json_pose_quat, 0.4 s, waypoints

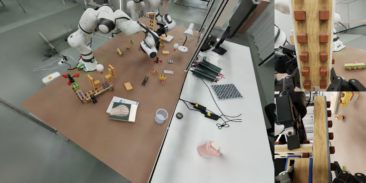R 456 -11 211, -48 87 -15, 10 -12 -99, 76. L 464 32 248, -47 -87 -17, -85 50 -17, 64. Camera 865 -1173 860, -23 55 -80, 89 46 6
{"right": {"position": [0.456, -0.011, 0.211], "rotation": [0.634, -0.732, -0.198, 0.153], "gripper": 0.076}, "left": {"position": [0.464, 0.032, 0.248], "rotation": [0.524, 0.330, -0.689, 0.377], "gripper": 0.064}}

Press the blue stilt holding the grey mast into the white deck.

{"right": {"position": [0.457, -0.007, 0.210], "rotation": [0.632, -0.731, -0.201, 0.158], "gripper": 0.035}, "left": {"position": [0.461, 0.031, 0.248], "rotation": [0.527, 0.328, -0.689, 0.374], "gripper": 0.024}}
